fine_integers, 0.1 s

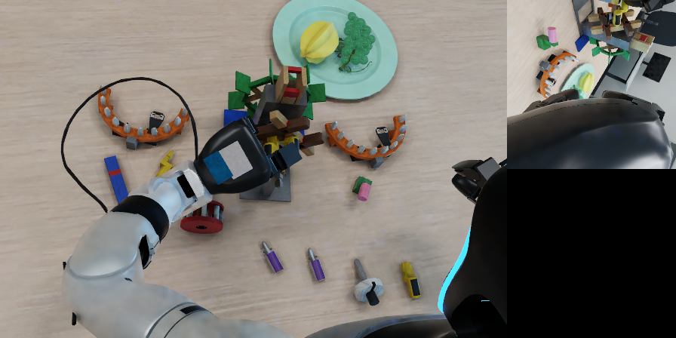R 258 -195 182, 68 57 -47, 13 53 84, 26, tips -34 68 133, -35 100 125, -59 42 53. L 302 52 113, 33 -60 -72, -3 -77 63, 14, tips 24 73 117, 24 95 119, 54 44 49. Camera 6 210 728, 41 -20 -89, -6 -98 19
25779,-19546,18200,6154,22028,11335,2635,-3384,6759,13291,-3461,9961,12540,-5918,4216,5320,30197,5250,11287,24214,1171,4251,1412,2359,7345,11676,2392,9546,11901,5441,4429,4868

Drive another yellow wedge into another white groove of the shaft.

25797,-19521,18215,6154,22030,11328,3203,-3377,6802,13283,-3433,9881,12521,-5917,4216,5319,30337,5250,11279,24243,1272,4253,0,2360,7343,11675,2398,9564,11907,5440,4429,4866
